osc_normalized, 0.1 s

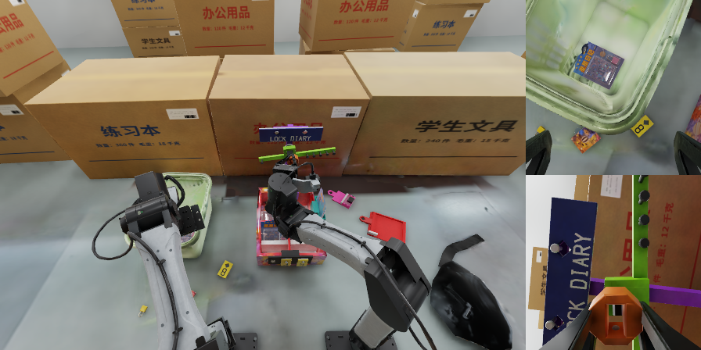R 440 -20 335, 94 -33 4, -1 -14 -99, 35. L 247 313 273, 42 17 -89, 38 -92 0, 95. Camera -71 69 822, 68 1 -73, -1 -100 -2

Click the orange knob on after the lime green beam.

[0.002, -0.001, -0.001, 0.000, 0.000, 0.000, 0.51, 0.000, 0.000, 0.000, 0.000, 0.000, 0.000, -0.95]
